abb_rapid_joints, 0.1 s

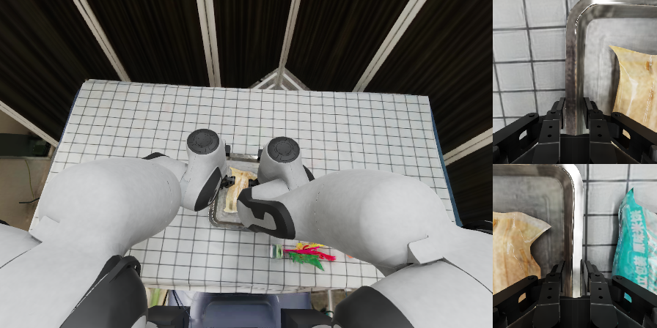R joints 17 19 2 -141 -2 160 -22, 450 -92 29, 0 0 -100, -5 -100 0, 24. L joints -23 21 3 -138 -2 159 -61, 465 78 26, 0 0 -100, -6 -100 0, 22. Camera 210 -6 865, 37 -2 -93, 2 -100 3
T_ROB_R: MoveAbsJ [16.8,18.9,2.3,-141.2,-1.6,159.7,-21.7], vmax, fine, tool0;
T_ROB_R: g_MoveTo 23.7;
T_ROB_L: MoveAbsJ [-23.1,20.9,2.7,-137.6,-2.2,158.6,-60.5], vmax, fine, tool0;
T_ROB_L: g_MoveTo 22.0;

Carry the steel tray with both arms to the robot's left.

T_ROB_R: MoveAbsJ [16.8,18.9,2.3,-141.1,-1.6,159.8,-21.7], vmax, fine, tool0;
T_ROB_R: g_MoveTo 0.0;
T_ROB_L: MoveAbsJ [-23.0,21.0,2.6,-137.5,-2.4,158.2,-60.0], vmax, fine, tool0;
T_ROB_L: g_MoveTo 0.0;
